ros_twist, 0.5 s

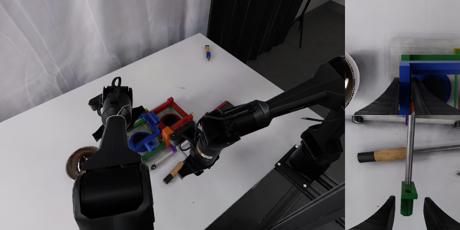R 177 0 94, 13 0 -99, 4 -100 1, 35. L 411 124 109, 30 1 -96, 3 -100 0, 14. Camera 0 227 697, 49 -37 -79, -60 -80 0

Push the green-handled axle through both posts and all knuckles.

right_twist: {linear: {x: 0.002, y: 0.001, z: -0.027}, angular: {x: 0.00, y: 0.00, z: 0.00}}
right_gripper: {position: 0.036}
left_twist: {linear: {x: 0.000, y: 0.000, z: 0.000}, angular: {x: 0.00, y: 0.00, z: 0.00}}
left_gripper: {position: 0.000}
